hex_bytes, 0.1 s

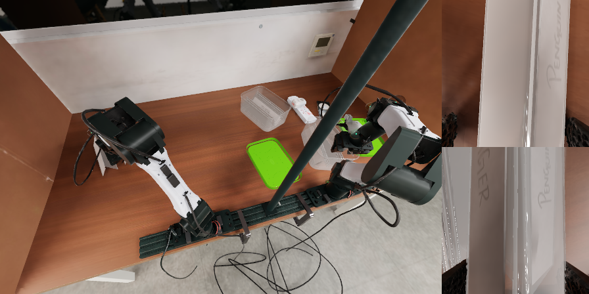R 481 576 433, -2 98 22, 99 4 -10, 61. L -410 652 464, -25 89 38, 84 1 54, 76. Camera 667, 0 79 61, 100 0 0

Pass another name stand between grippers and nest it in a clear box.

7FA7FA8147FD7EF7FE2D48028028058037FC7EA356
